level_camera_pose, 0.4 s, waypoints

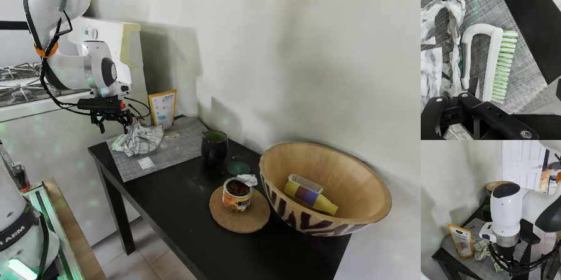R -373 445 741, -1 100 -1, -100 -1 -3, 89. Camera 503, 2 53 85, 100 -4 0
R407611435499600499400499497089

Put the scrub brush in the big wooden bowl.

R407611436499600500400499498089
